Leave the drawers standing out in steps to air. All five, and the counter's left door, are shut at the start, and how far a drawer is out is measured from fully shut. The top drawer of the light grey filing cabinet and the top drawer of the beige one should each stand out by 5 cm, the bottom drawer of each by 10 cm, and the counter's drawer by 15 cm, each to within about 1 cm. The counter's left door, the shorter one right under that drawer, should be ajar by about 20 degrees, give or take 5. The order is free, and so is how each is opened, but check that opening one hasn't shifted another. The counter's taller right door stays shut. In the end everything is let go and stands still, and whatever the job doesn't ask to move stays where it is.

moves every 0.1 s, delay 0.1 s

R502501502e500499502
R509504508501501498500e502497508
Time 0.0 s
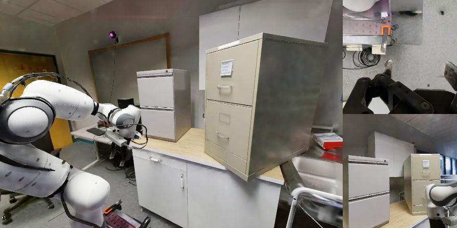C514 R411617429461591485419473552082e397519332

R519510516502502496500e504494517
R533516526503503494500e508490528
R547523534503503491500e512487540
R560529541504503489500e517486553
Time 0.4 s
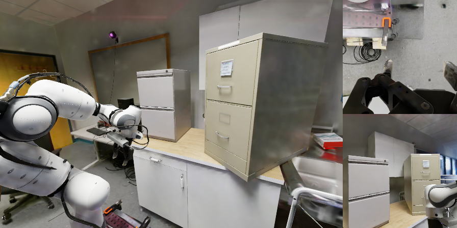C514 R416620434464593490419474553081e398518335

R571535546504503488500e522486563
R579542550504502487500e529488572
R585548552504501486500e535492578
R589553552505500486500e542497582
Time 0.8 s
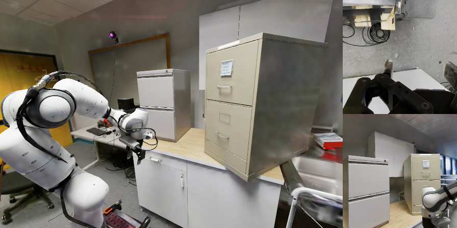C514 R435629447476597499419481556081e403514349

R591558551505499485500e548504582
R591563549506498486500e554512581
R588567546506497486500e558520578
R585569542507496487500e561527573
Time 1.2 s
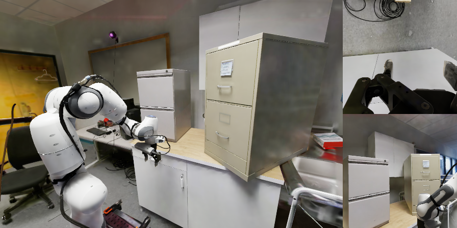C514 R464648464494599509417491555081e417516373

R581571538508496487500e563534567
R573571534508495488500e564540559
R565569530509495490500e563544551
R556566526509495491500e560547543
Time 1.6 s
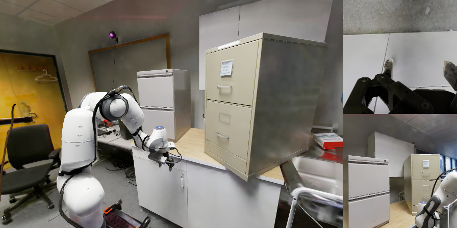C514 R484665473507598517415497553081e431523389

R548561522509495492500e555548535
R540556518509496493500e550547527
R532549514508496494500e544543521
R525541511507497495500e536538515
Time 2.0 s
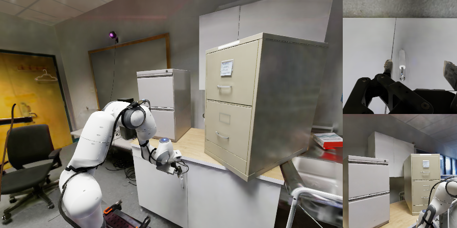C514 R499684478515595527414499551081e447536400

R519531509506497496500e529531510
R512521507504497497500e520522505
R507512505502497499500e513513502
R504505503
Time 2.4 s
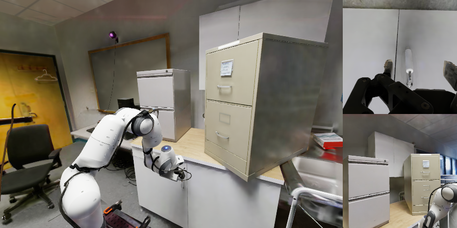C514 R504691480518593532413500550081e453544403

R502502502
hold
R500502499
R500502499
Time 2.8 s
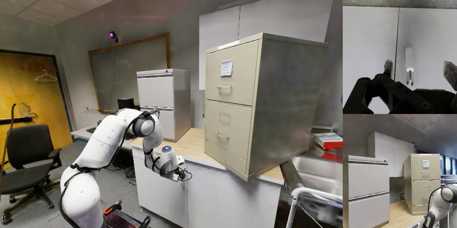C514 R504691481518593532413500549081e454545403

R500503498
R500503498
R500503498
R500503498
R500503498
R500503498
R500502498
hold
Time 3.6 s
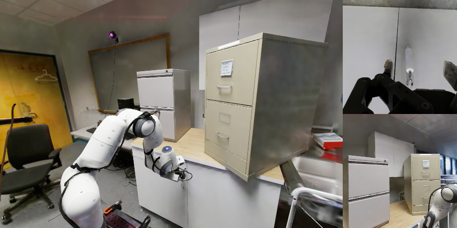C514 R504692481518593533412500548081e455545403

hold
hold
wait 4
R503508505500500500492
R507515509500500500492
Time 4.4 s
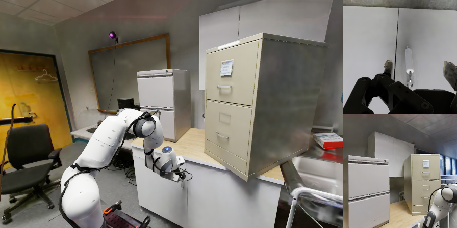C514 R504692481518593533412500548081e456546403

R512528516500501500479
R516539522500500500485
R517542526500500500480
R518543528499500499489
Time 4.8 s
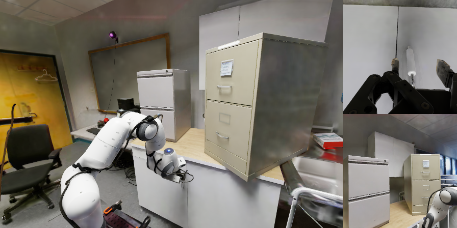C514 R507698484517593533412499548060e458551406

R516535524499500499491
R513526520
R509517514
R507511509
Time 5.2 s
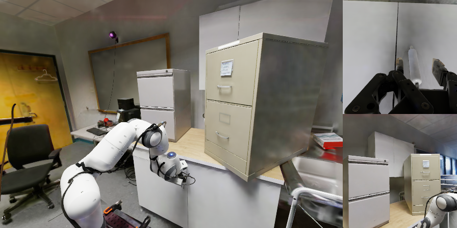C514 R510707490517592534412499548049e461561411

R505506505498500499460
R503504502498500499460
R501503500498500500460
R500503499498500500462
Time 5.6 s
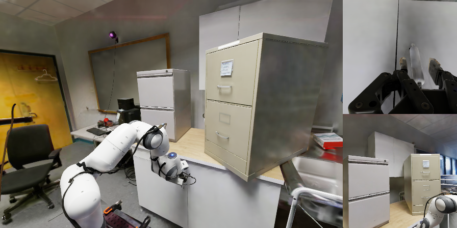C514 R512709493518592534412499548029e462564412

R500503498498500500471
R500503498498500500480
R499503498498500500481
R500503498498500500481
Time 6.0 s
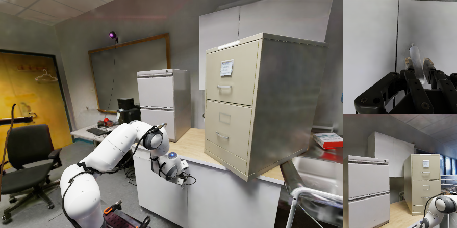C514 R512709493518592534412499548019e462564412

R500503498498500500481
R499503498
R499503498
R499503498
R500503498
R496503493498501500490
R493503488497502500490
R485503477497504501490
R476503466496506501490
R464503452495509502490
R454503441494511503490
R445503433493512504490
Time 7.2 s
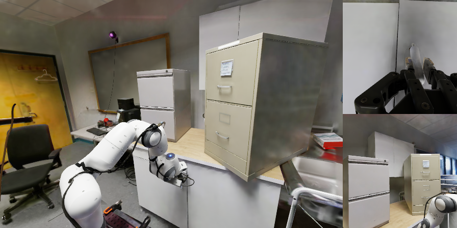C514 R509709488519592533414499552019e459561412

R438503429493513505490
R434503430493513505490
R432503432493512505490
R436503440493510505490
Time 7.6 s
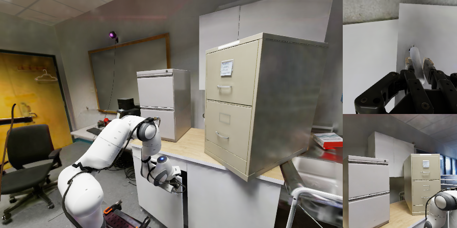C514 R496709473521594528421499561019e453555413

R441503448494509505490
R452503459495507504490
R461503468495505503490
R471503476496504503490
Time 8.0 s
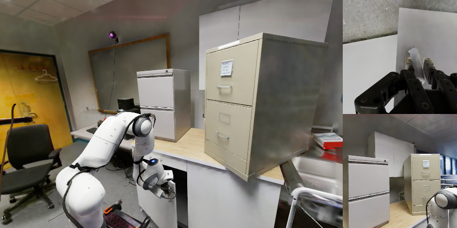C514 R484709461520595523426500568019e448550414

R478503482497503502490
R483503487498502502490
R486502489498501502490
R488502490
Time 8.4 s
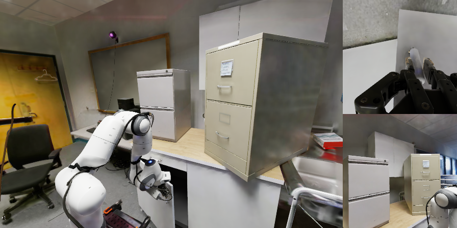C514 R480709458520596521428500569019e446549414

R488502490
R488503490
R488502490
R488502490
R488502490
R488502490
R488503490
R488502490
R488502490
R488503490
R488502490498501501526
R488502490498501501526
R488502490498501501526
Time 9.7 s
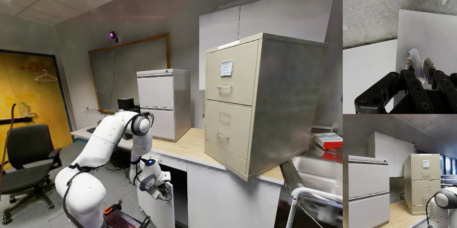C514 R479709457520596521428500569026e446549415

R491501493498501501518
R496498495499502501510
R499497497
R500497497
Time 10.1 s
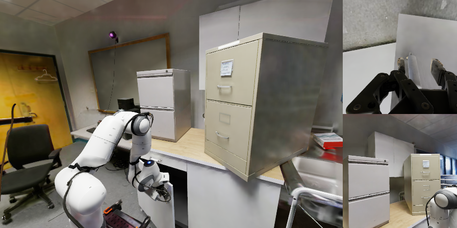C514 R477710456519596520427500568045e446549415

R500497497
R500497497
R500497497
R500497497
R500497498
R500496498
R498490497
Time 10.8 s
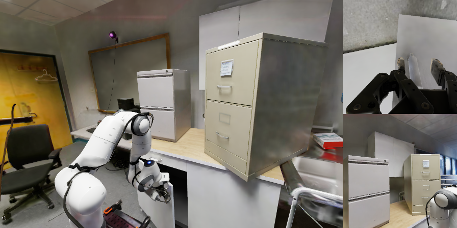C514 R477711456518596519428500570045e445549415

R496484495500499499500
R493468493
R491454490500498500500
R494432492497498503500
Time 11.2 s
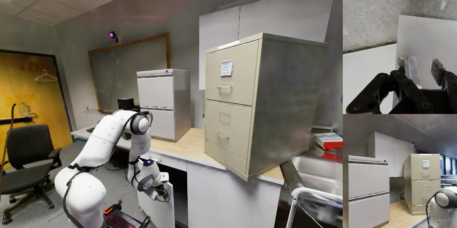C514 R476707455519596519428500570045e442544412

R497416494493498506500
R500402497491498508500
R498394501491498509500
R489415500490487506500
